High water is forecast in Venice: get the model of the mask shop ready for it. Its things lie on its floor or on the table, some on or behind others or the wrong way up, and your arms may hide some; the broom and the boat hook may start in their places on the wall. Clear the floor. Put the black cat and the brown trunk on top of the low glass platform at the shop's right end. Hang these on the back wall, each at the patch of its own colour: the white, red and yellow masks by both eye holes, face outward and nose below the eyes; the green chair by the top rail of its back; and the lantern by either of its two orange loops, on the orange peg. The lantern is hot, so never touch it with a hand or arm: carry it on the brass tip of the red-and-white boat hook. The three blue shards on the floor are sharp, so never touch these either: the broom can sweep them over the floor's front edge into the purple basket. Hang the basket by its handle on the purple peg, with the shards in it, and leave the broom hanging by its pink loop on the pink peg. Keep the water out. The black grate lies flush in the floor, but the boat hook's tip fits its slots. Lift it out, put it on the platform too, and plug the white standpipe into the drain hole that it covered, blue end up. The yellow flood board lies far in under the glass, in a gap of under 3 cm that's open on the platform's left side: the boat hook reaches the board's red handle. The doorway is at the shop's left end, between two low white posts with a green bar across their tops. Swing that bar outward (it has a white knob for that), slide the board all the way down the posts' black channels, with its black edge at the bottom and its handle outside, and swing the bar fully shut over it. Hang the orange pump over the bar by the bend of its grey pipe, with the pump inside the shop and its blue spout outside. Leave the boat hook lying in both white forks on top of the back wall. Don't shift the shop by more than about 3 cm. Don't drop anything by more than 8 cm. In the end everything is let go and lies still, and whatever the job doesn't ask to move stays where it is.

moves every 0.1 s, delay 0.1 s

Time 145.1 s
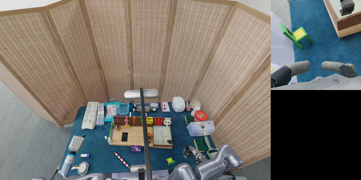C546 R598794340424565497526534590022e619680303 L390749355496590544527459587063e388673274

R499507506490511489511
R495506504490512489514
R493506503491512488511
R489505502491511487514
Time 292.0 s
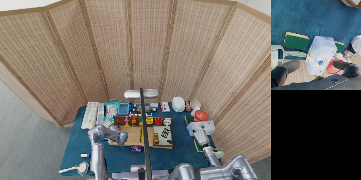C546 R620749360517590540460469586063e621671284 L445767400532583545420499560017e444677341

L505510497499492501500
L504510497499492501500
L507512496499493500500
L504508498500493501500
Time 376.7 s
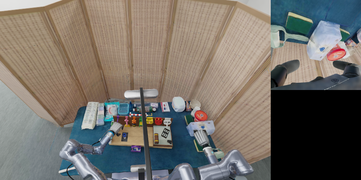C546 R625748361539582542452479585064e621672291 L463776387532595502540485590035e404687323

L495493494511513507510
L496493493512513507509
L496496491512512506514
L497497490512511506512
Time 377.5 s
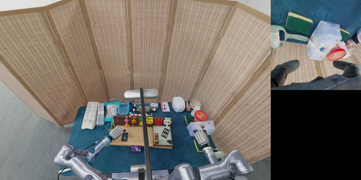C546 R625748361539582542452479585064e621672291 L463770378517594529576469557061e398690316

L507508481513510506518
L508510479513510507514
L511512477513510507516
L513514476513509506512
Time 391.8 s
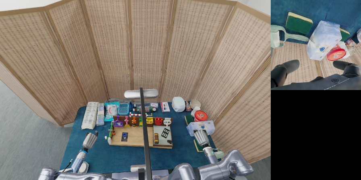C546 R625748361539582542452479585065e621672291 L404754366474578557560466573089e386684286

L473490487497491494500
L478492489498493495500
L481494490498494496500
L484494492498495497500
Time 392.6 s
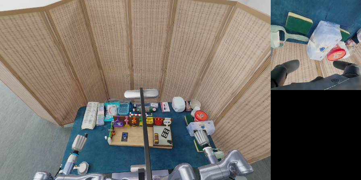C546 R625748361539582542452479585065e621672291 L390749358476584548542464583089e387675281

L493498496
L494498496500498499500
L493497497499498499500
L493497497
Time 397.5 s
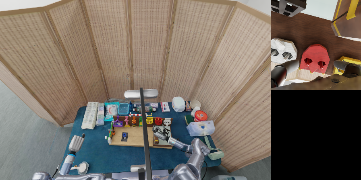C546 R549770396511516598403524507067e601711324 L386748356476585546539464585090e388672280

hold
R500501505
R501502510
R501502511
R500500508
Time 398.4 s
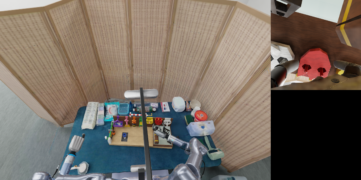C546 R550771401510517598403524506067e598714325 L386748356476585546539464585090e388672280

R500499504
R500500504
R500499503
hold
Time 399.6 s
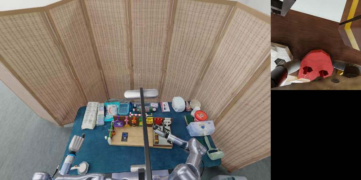C546 R550771403510516598403524506061e598714326 L386748356476585546539464585090e388672280

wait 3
R499498493
R498496487
R499497479
R499497475
R493497471501498498490
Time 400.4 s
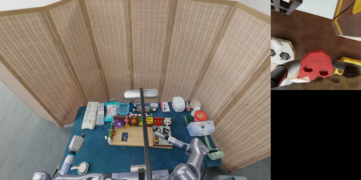C546 R549769397510515598403524506061e601711324 L386748356476585546539464585090e388672280

R488497470503495495490
R483499470504493493490
R482500471505492492490
R482501473505492493490
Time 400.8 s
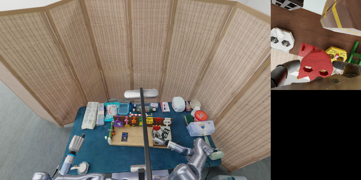C546 R543767384503508600405531500061e604708323 L386748356476585546539464585090e388672280

R482502473505492492490
R481503472504492491490
R481503473503493492490
R481503474504492491490
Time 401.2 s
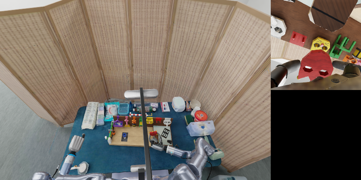C546 R536767373492500600410542493061e605706323 L386748356476585546539464585090e388672280

R479504472504491490490
R483504476503493492490
R483505476503492491490 L510502501502501501500
R481506474504490488490 L520505502504503502500
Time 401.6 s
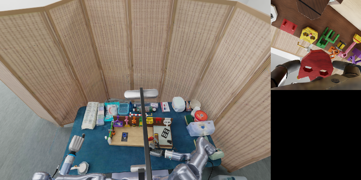C546 R528768362480495598417554486061e606703323 L386748356475585547539464585090e388673280

R485505479502492491490 L521506502503504500500
R489505482501493492490 L524506502505506502500
R488506481503492490490 L531507503508508504500
R488506482502493491490 L531508503507507503500
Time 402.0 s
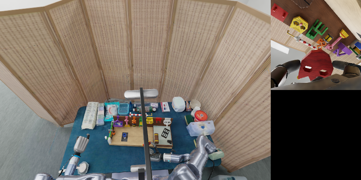C546 R522770354469493595426564480061e606700324 L393750357475581553545462581090e386679280

R490506484501493491490 L530508503507507504500
R490506483502491490490 L534508503508509505500
R491506485501492491490 L531507502508508504500
R493507487501492491490 L530507501508508504500
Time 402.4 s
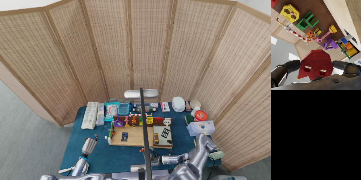C546 R517772345455495589439575474061e605696326 L408754359476572565559458569090e386692280

R493507486501490489490 L534508500509509505500
R495506488500492490490 L529507500507508504500
R496505490500492491490 L529507499507508505500
R496507489500490490490 L532506499509509506500
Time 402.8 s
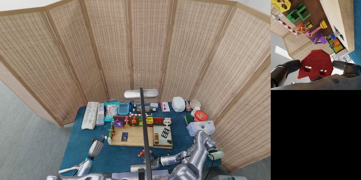C546 R514775339444501583454583468061e602691329 L421756359479562575570456556090e387702282

R497506491500491492490 L529506498507508504500
R499505493500491492490 L528506498507508505500
R500506492500489490490 L533507497509509507500
R500505493500491491490 L529506497507508505500
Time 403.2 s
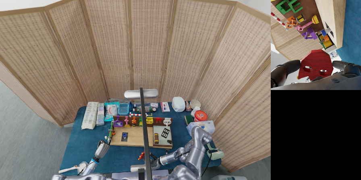C546 R513776336435507576467587464061e597685333 L431758359483553583579456544090e389709284

R501505494499490491490 L529506496506508505496
R503506495498489491490 L532506495508509507500
R503504497501489493490 L529506495507508506500
R505505498500489492490 L528506495507507506500
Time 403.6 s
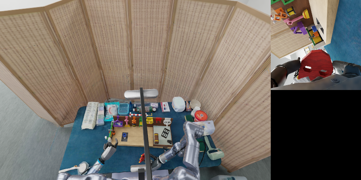C546 R513779333427518566484589458061e585677339 L444760358489542590587461529090e392716287

R506505498499488491490 L533506494508509507500
R504503498500489493490 L529505494506508506500
R506504499499489493490 L528505494506507506495
R508504501498488492490 L532506493508509507495
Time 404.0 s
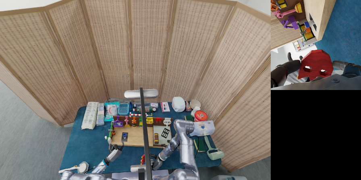C546 R515780332420526554500590457061e570670342 L456762356496532595593467515090e396721291

R507503502499489493490 L529506493506508506500
R508502502499488494490 L528505493506508507500
R511503503498487493490 L533505491508509508500
R510503504499489494490 L529504492506508506500
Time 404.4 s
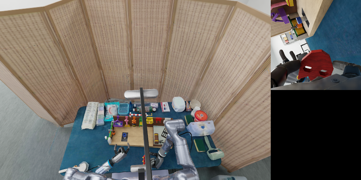C546 R518782333416537539518588455061e555667342 L470764353505520598598478499088e399724295

R511501504498489494490 L529505492506508506494
R514501506497488493490 L532505490508509508494
R512501506499489494490 L529505491506508507500
R514501507499488494490 L528504491505508506500
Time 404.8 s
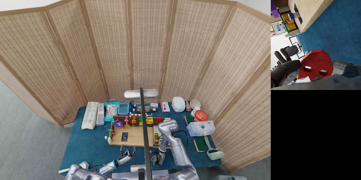C546 R523782335415546524533584457061e546668341 L482766350515512598599490486082e402726300

R517500509497487493490 L533503489507509507500
R515500510498489494490 L529503490506508506500
R516499509498489495490 L528503490506508506500
R520498512498487494490 L532503488507509508500
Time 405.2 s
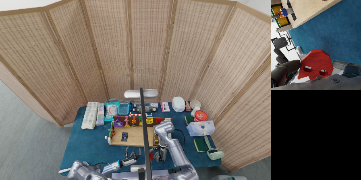C546 R529782339416554509547580462061e542671341 L494768347525505597597502475082e405726305

R519499513498489495490 L528502489505508507500
R518499511498491495490 L528502489506509506500
R520498512498490495490 L531503488508510508500
R517498511499492496490 L527502490506508506500
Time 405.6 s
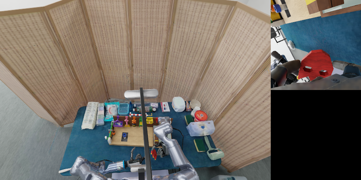C546 R536781344420560494558575469061e541676341 L506770343537500593592516463082e408725311

R514498509499494497490 L527502489505508506500
R514498508498494498490e497515501 L532503487507510508500
R511499507499495498490e496514501 L526501489506508506500
R505501503 L524501490506508506500
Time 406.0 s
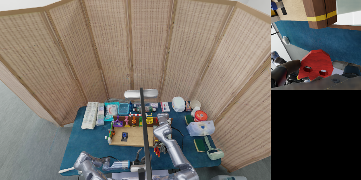C546 R542780348423563485564572474061e541680342 L517771338549497587584529454082e413723318

L525503490506509507500
L524501490505508506500
L520501492504506506500e510496510
L516501494504506505500
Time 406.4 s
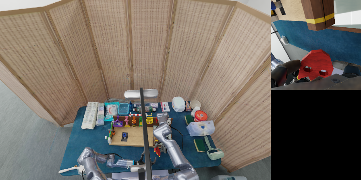C546 R542781348424563485565572474061e540682342 L526773335558496581575541448082e418721324

L513500495504505503500
L510500496503504503500
L507500497502503502500
L506499498
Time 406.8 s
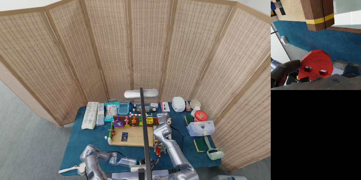C546 R542781348424563485565571474061e540682342 L531774333564496577569547445082e421719327

L506501499501501501500
Re495503499 L507501500
Re495503499 L507501500501501501500
L507501500
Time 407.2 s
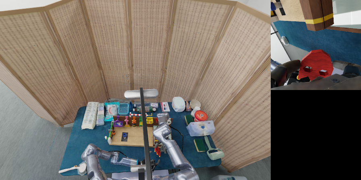C546 R542781348424563485565571474061e540682342 L533774333565495576568548445082e423719328

L504501500
L502500500
hold
hold
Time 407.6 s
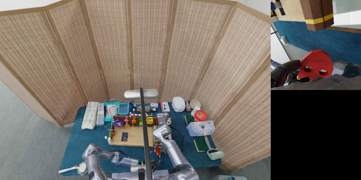C546 R542781348424563485565571474061e540683342 L535774333566496575567549444082e424719328

hold
hold
L504504505
L506508509
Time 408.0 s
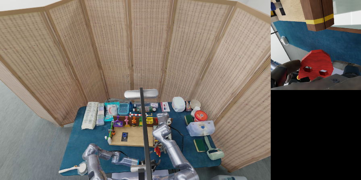C546 R542781348424563485565571474061e539683342 L535774333566496575567549444082e424719328

L505507508500499500500
L504506506
L504505505
L504505505
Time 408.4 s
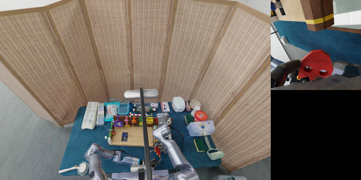C546 R542781348424563485565571474061e539683342 L537777336565496576568549445081e427721329

L503503504499499500500
L502503504
L503504504
L503504505
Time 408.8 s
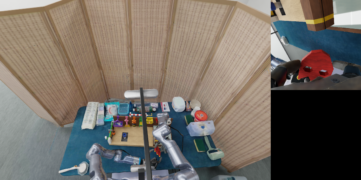C546 R542781348424563485565571474061e539683342 L538779338564496577568548445081e429722329

L502503503
hold
hold
hold
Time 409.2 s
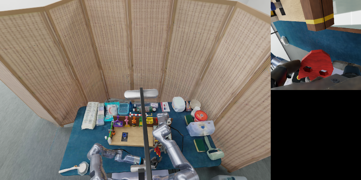C546 R542781348424563485565571474061e539683342 L539779339564496577568548445081e431722330

hold
L500500499500500500460
L500500499500500500460
L500500499500500500460
L500500499500500500460
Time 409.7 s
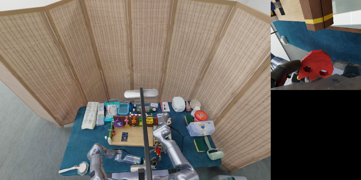C546 R543781348424564485565571474061e539683342 L539779339564496577569548445064e431722330

L500500499500500500460
hold
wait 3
R500499501500500500523
R500499501500500500523
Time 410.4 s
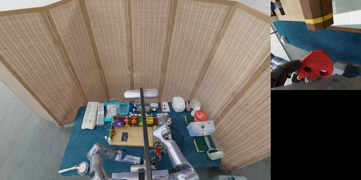C546 R542781348424564485565571474061e539683342 L539779339564496577569548446064e430722329

R500500501500500500518
R501501499500500500505
hold
hold
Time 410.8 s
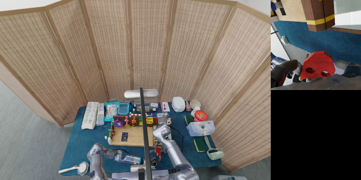C546 R542781349424563485565572474071e539683342 L539780339564496577568548445064e430722329

hold
R508496506
R516491513
R519491514500502500500
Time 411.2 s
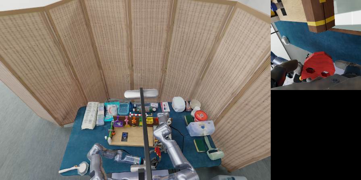C546 R544780350424563485564572474071e541683343 L539779339564496577568548445064e430722329

R516493511499504501500
R511496506498509503500 L496493509497499500490
R508499502498514505500 L492485518494498501490
R505501499497515507500 L490479523493497500490
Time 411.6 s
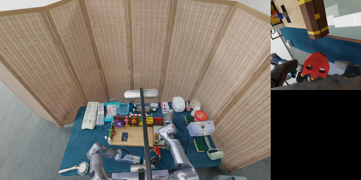C546 R549777354421560491560573467071e550686345 L538778341563499578569546444064e430720331

R504502499498514506500 L490477524491497500490
R503502499498512505500 L490478523491497500490
R504503499498512505500 L489477523491496500490
R505503498498513506500 L488478524489495501490
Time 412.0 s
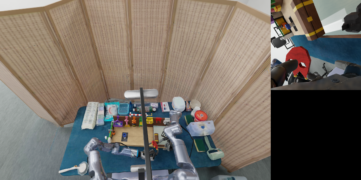C546 R551778354416554504546576455071e560688345 L533769351559510580572538442064e428709335

R504503498498512505500 L491480521490496501490
R504504497498513506500 L491481521489495501490
R505504496497516507500 L489480523487493501490
R505503497498511504500 L492485517492496500490
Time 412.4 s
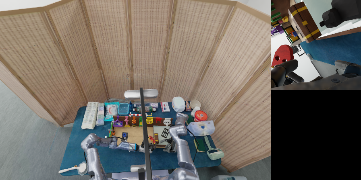C546 R553779353414547519530578445071e568691345 L528761361552526582577528442064e426698337

R504503497498511505500 L494487516491495500490
R505504498498516507500 L492486521486492501490
R509505495497518507500 L494483524486490501490
R508504496497518507500 L497484522487490501490
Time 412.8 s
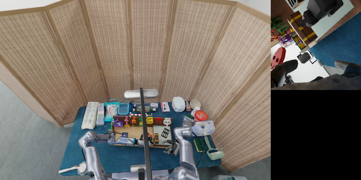C546 R555781352415541534512577438071e577694343 L524756369543541580583517447064e426690337

R509504497496519507500 L501488520487490501490
R509504497496519508500 L504491520487489500490
R509503497497518508500 L510495518488487499490
R509503497497518508500 L514498517488486499490
